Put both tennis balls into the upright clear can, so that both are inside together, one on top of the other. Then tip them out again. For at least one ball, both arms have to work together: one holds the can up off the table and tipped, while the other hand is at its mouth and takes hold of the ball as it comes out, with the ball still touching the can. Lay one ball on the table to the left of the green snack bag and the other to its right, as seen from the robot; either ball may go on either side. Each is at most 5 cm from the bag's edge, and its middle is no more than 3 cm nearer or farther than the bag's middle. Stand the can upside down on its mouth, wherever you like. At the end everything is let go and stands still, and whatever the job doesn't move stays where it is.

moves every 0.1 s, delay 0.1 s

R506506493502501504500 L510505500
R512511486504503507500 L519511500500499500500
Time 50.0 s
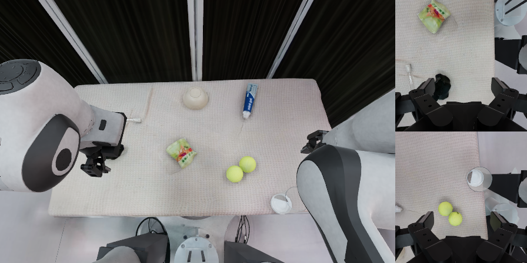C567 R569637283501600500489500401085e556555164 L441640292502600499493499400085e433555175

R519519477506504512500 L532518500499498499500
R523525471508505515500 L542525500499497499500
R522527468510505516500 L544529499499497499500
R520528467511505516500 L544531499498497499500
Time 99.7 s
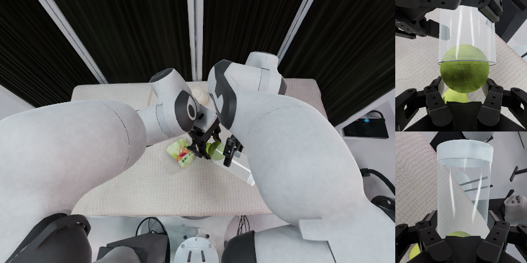C567 R528671296483573434445437445072e532561238 L514680309546583468443500418058e449554243

R505499499496499495490 L499501497
R505499499496499495490 L499501497
R505499499496499495490 L499501497
R505499499496499495490 L499501498
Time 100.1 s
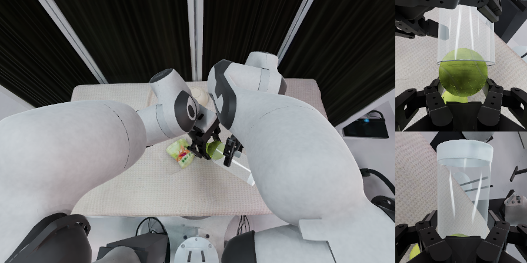C567 R528671296483573434445438445072e532561238 L514680308546583468443499418058e449554243

R505499499496499495490
R504500500497499496490
R503501500498499498490
R502501500
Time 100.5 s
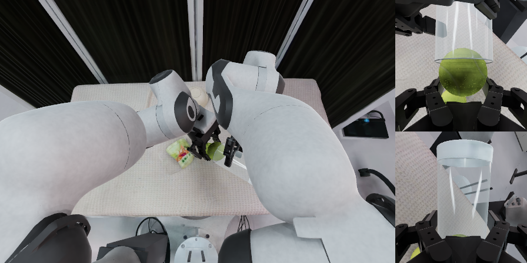C567 R528671296487572432443438446072e531562239 L514681308546583467443499418058e449554243

hold
hold
hold
hold
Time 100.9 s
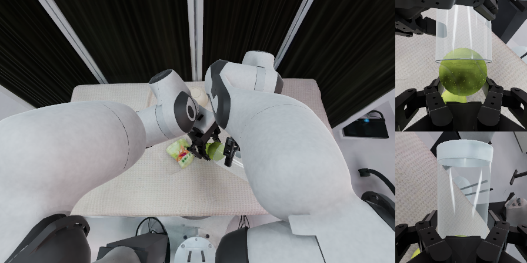C567 R529671296487572432443438446072e530562239 L514680308546583468443499418058e449554243

hold
hold
hold
hold
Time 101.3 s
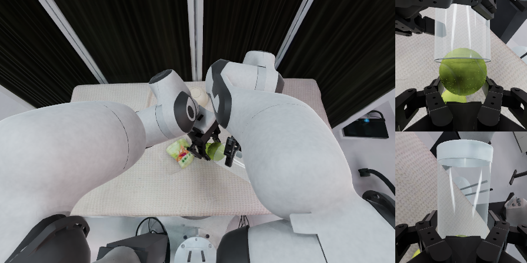C567 R529671296487572431443438446072e531562239 L514680308546583468443499418058e449554243

hold
hold
hold
hold
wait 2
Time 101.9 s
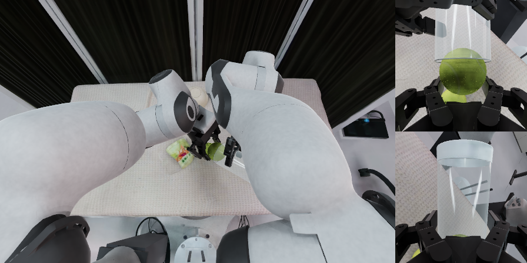C567 R529671296487572431443438446072e531562239 L514680308546583468443499418058e449554243

hold
hold
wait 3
L501502500500500500460
L502503499500500500460
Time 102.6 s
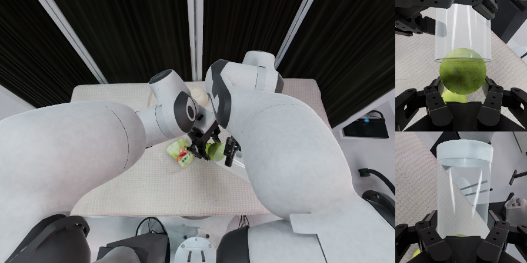C567 R529671296487572431443438446072e531562239 L514680308546583468443500418057e449554243

L502503499500501500460
L502503499500501500460
L502503499500500500460
L502503499
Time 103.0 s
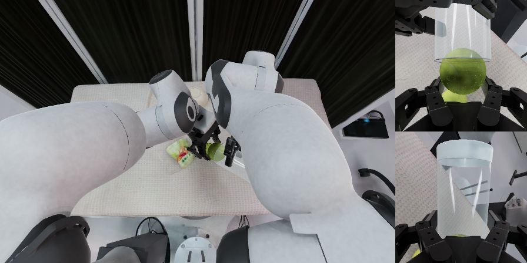C567 R529671296487572431443438446072e531562240 L514681308546583468443500418056e449554243

L496502503
L491501507
R500500500497503499490 L480499514
R501500500494506498490 L471498520
R502502500490510496490 L461501520501501502490
R502505503487513494490 L455504517501502504490
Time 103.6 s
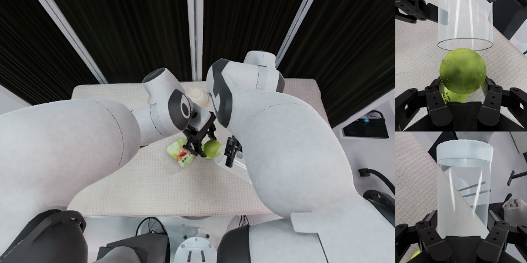C567 R530670295486569429443436449072e531563240 L509681312547583470444502417056e448554243

R501508504487513493490 L459505511501503505490
R500511506486514493490 L458509505501503506490
R499512506486514492490 L456513500501503507490
R499511506486514493490 L455514499502503508490
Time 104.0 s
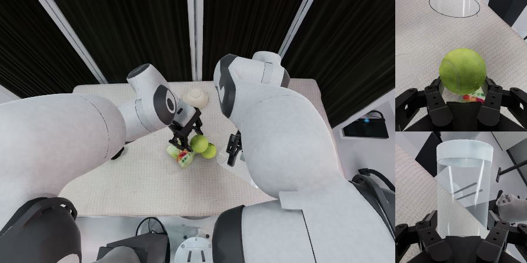C567 R531669294481561423435434464072e530566245 L497683316544586473444502417056e445554244

R499511506486514493490 L452516500504503508490
R499510506485514493490 L451516501505503508490
R499509507486513493490 L452515501505502508490
R499510507485513492490 L451515501505502509490
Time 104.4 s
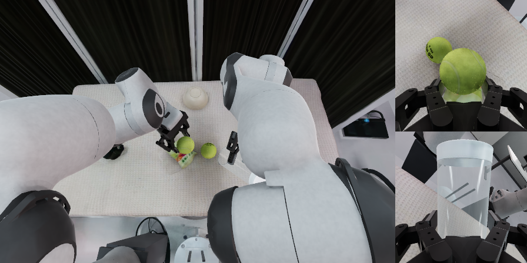C567 R532670294474552418428434481072e529572252 L484688316538589475443502418056e443553244

R499510507485514492490 L451515502505502509490
R499510506485514492490 L453514502504502509490
R499511506484515492490 L453516502504502508490
R500512506483516492490 L452517502505502509490
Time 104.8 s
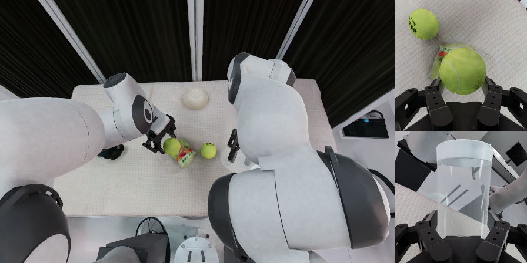C567 R533671294466542416422437500072e529578257 L471693317532593480443501418056e442553244

R499512507486513493490 L461515501504502507490
R500514507484514493490 L467520501503502507490
R500515508482515492490e511528524 L471524502503502507490
R500518509480517491490e513531525 L478528502503503507490
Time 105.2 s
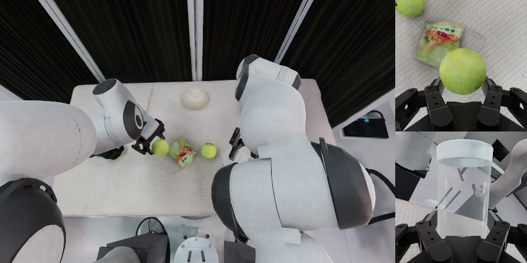C567 R534672294457532415420443519072e531583263 L460697317526595484443502418056e440554245

R501522509479519491490 L484530502502503506490
R502525510478519491490 L490524502501502505490
R502527510478519491490 L494516502500502504490
R502530511478519491490 L497510503499502503490
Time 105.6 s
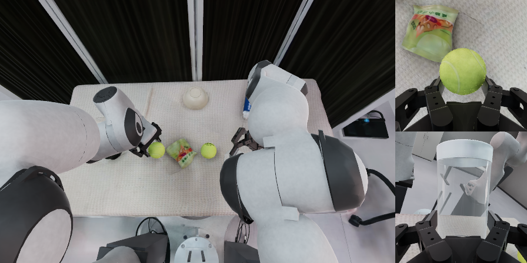C567 R535676295444520419422455543072e536590269 L456703317522597487443502418056e440555248

R501532511478518491490 L498506503499502502490
R501532512478518492490 L498505504500502502490
R501531511480516492490 L498504504500502502490
R501527510483513493490 L498505504500502502490
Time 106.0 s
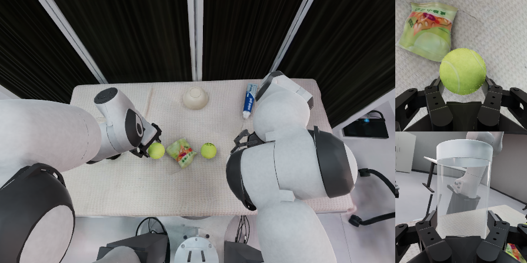C567 R536683297431509428429472565072e539598274 L456704317522597487443502418056e440555249

R501524509485511494490 L499505503499502502490
R500520509488509495490 L499505503499502502490
R499518509489508496490 L499505503499502502490
R499517508490507496490 L499505503499502502490
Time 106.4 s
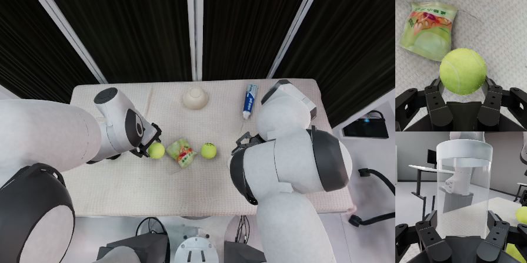C567 R537688299424504435435484575072e542604277 L456704317522597487443502418056e440555249

R499514507492505497490 L499505503499502502490
R499514506492505497490 L499504503
R499515507492506497490 L499503504
R499515507492506497490e508512505 L500502504
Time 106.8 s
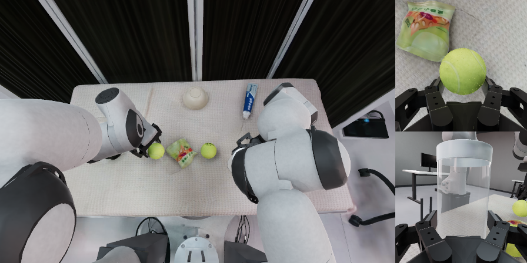C567 R537690300421502439439490578072e543606278 L455705317521597486441501419056e440556249

R499513505494505498490 L499501504
R500511505496503499490 L499501503
R499510505497503498490 L499501503
R498510505497502498490 L499500502
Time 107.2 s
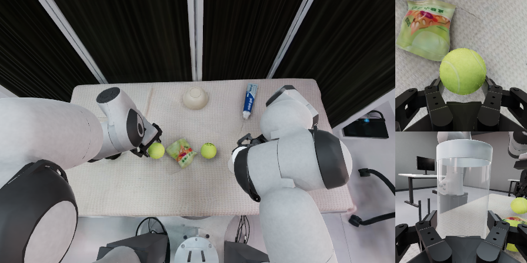C567 R537691300419500441441494581072e545607278 L455705317520597486440501420056e441556250

R498510505498502498490
R498510504498502498490
R498510504498502498490
R498510504498502498490
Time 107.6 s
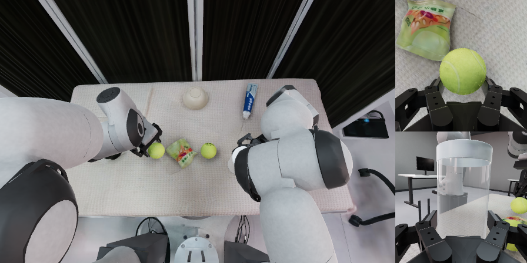C567 R537691300419500441441494581072e545607278 L455705317520597486440501420056e441556250

R498510504498502498490
R498510504498502498490
R499509503
R500508502
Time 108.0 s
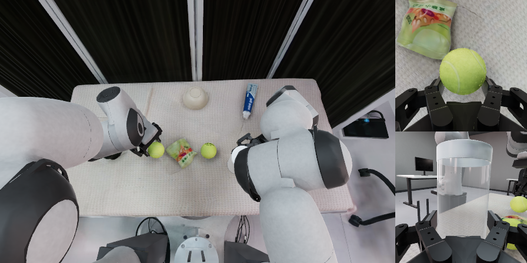C567 R537692301418500442442496581072e545607278 L455705318520597486441500419056e441556250

R500506502
R500503502
R500502502
R501502502
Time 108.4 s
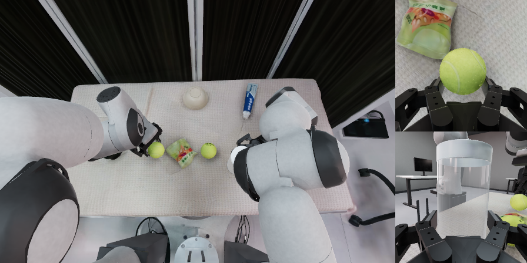C567 R537693301418500443443497582072e545609279 L455705318520597486441500419056e441556250

R501502502
R501502502
R500502501
R500502501
R500502501
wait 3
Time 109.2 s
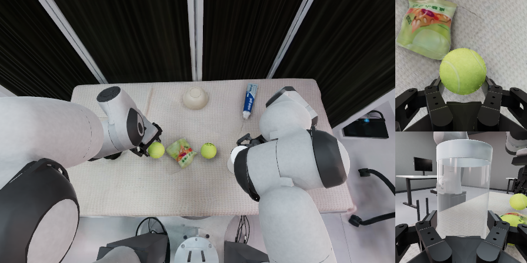C567 R537693301418500443443497582072e545609279 L455705318520597486441500419056e441556250

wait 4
R500504500 L500504500
R500508500 L500507500
R500512500 L500510500
R500514500 L500513500
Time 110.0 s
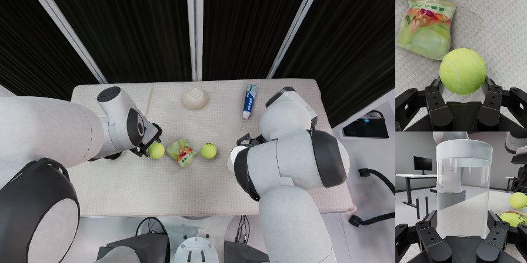C567 R537695301418501443443497582072e545609279 L455705317520597485441500419056e441556251

R500512500 L500513502
R501509500 L500511503
R501505500 L501508505
R501502500 L501506505
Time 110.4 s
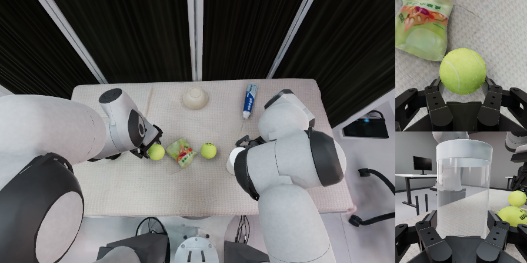C567 R536698301418501443443497582072e546612279 L455708316519597483441498419056e441557252

R501500500501499500514 L501504505503500500524
R500499500501499501513 L501504505503500500524
R500499500500499501513 L501504505503500500524
R500500499500500501507 L501504504503500500517
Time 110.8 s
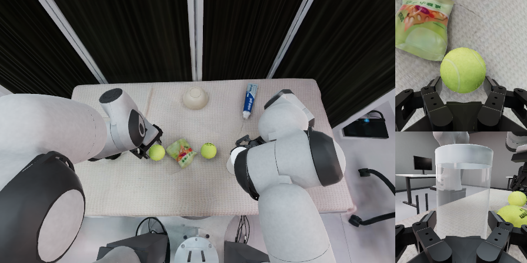C567 R536699301418501443443497582081e546612280 L455708317519597483441498419068e441558253

L500495504503500500508
R501500498 L499487505
R507499503 L498472505
R513497507 L497459504
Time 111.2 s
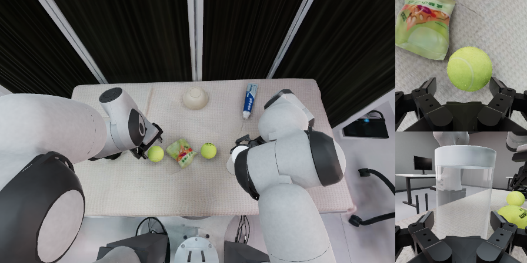C567 R537699301418501443443497582085e546613280 L455707318519597484441499419080e441557252

R513497507 L498460501
R522494513 L498455500501499499505
R529492517 L498453498501499499505
R527492516 L498461497
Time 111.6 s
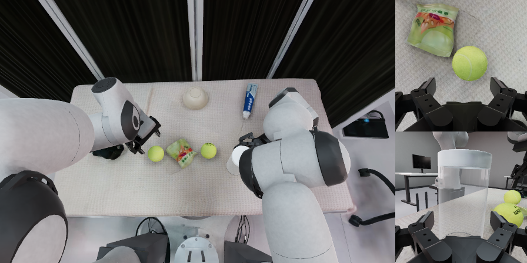C567 R541699305417502444444496583085e550613280 L454696320520597485441499419084e440554245

R531481518 L497462497
R533469519498497500500 L498464497
R527467514499497500500e522494499 L498474496
R520471509499496499500e515492499 L499483497
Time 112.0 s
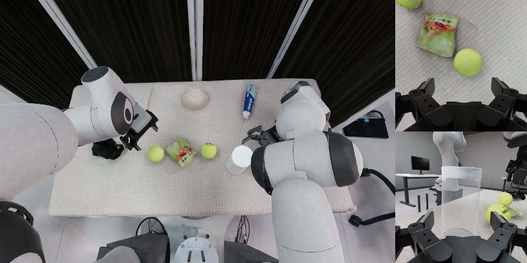C567 R549694311417501445445495583085e557615281 L453686320520597485441500419085e438550238

R512477502499496499500 L499492497
R505480499498497500500 L499497496
R502482497498497500500 L499499496
R503482497498497500500 L499499496
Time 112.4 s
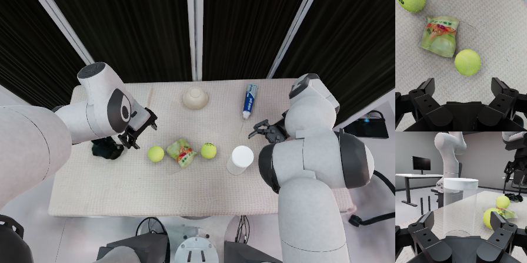C567 R553689314417501444444496583085e560614281 L453683320520597486441500419085e438550235

R504482497 L499499497
R505481497 L499499497
R504483497 L499499497
R504486496 L499499497
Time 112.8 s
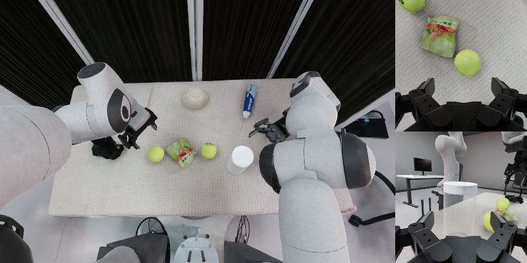C567 R553687314417501444444496582085e561613281 L453683320520597486441500419085e438550235

R503488495 L499499497
R503490495 L499499497
R503490495 L500499497
R503490495 L500499497
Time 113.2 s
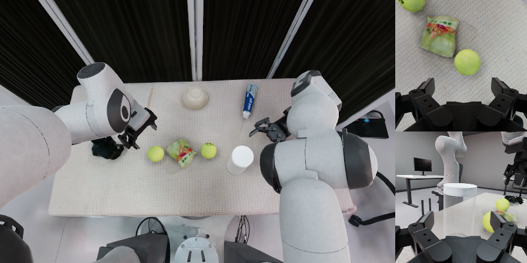C567 R553686315417501444444496582085e561613281 L453683320520597486441500419085e438550235

R503490495 L501499497
R502490495 L501499498
R502491496 L501499498
R501493498
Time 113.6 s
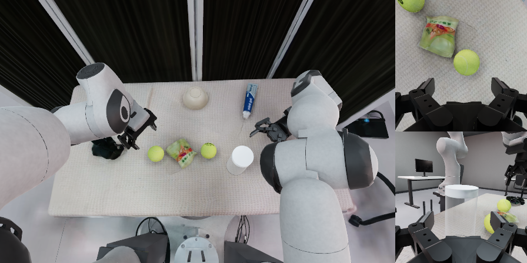C567 R554685314418500443443496582085e561612281 L453683320520597486442500419085e438549235

R501495498
R501497498
R501497497
R500497497
R500497497
R500497498
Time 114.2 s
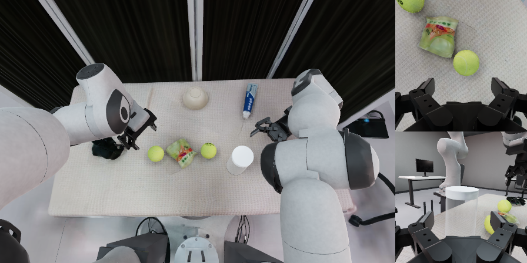C567 R554684314418501442442497582085e561612281 L453683319520597486442500419085e438549234

R500497498
R500497498
R500497498
R500497498
R500498498
R500498498
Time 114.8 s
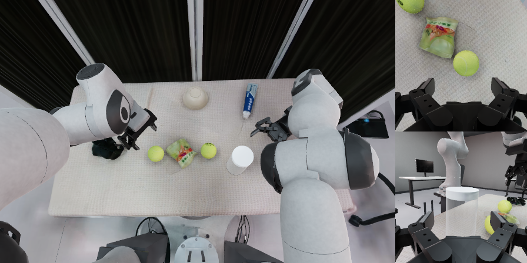C567 R554684314418500442442497581085e561612281 L453683319520597486442500419085e438549234

R500499498
hold
hold
hold
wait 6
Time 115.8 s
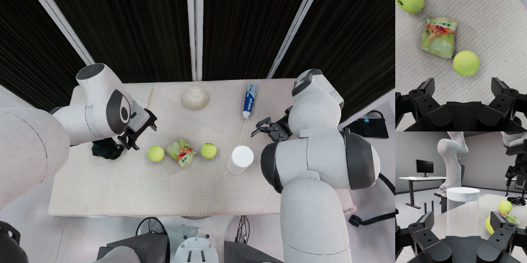C567 R554683313418500442442497582085e561611281 L453683319520597486442500419085e438549234

hold
hold
hold
hold
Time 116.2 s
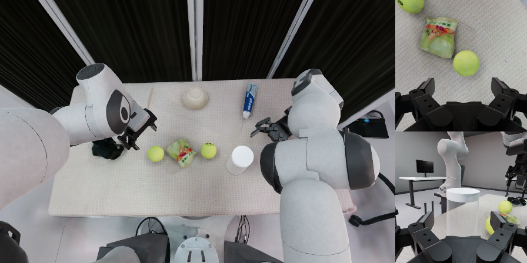C567 R554683313419500442442497581085e561611281 L453683319520597486442500419085e438549234

hold
hold
hold
hold
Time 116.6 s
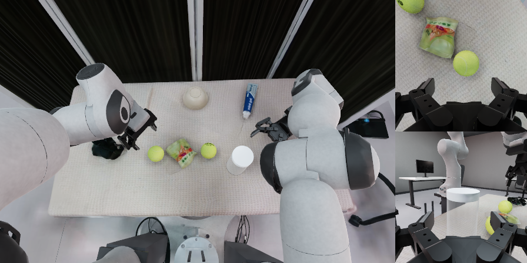C567 R554683313418500442442497581085e561611281 L453683319520597486442500419085e438549234

hold
hold
hold
hold
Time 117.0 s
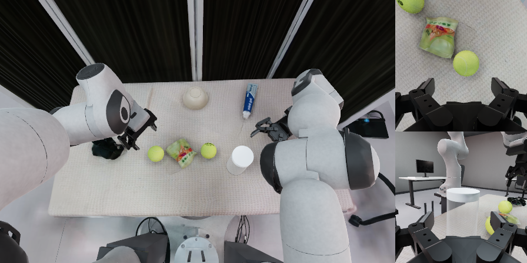C567 R554683313418500442442497581085e561611281 L453683319520597486442500419085e438549234

hold
hold
hold
hold
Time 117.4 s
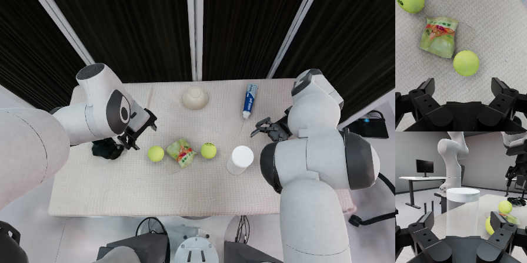C567 R554683313418500442442497581085e561611281 L453683319520597486442500419085e438549234

done
